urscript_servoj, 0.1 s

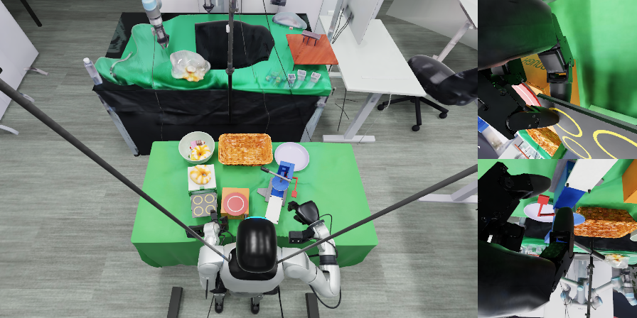R joints 22 -46 -22 -29 -28 -23 11, 223 -182 211, 33 27 -91, 70 57 42, 27, tips -3 70 125, 2 104 125, -40 49 63. L joints 13 2 -3 -24 -111 -10 79, 257 174 103, 98 20 -9, 8 6 100, 7, tips -12 -78 120, -8 -93 118, -51 -47 58. Camera -164 47 1265, 53 1 -85, 3 -100 1
servoj([0.3816, -0.8065, -0.3785, -0.5101, -0.4898, -0.4007, 0.1863]) # right
rq_move(184) # right
set_thumb([-0.003, 0.070, 0.125]) # right
set_index([0.002, 0.104, 0.125]) # right
set_middle([-0.040, 0.049, 0.063]) # right
servoj([0.2252, 0.0435, -0.0441, -0.4213, -1.9329, -0.1724, 1.3782]) # left
rq_move(237) # left
set_thumb([-0.012, -0.078, 0.120]) # left
set_index([-0.008, -0.093, 0.118]) # left
set_middle([-0.051, -0.047, 0.058]) # left

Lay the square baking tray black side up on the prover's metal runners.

rq_move(169) # right
servoj([0.2247, 0.0426, -0.0454, -0.4152, -1.9313, -0.1703, 1.3809]) # left
rq_move(255) # left
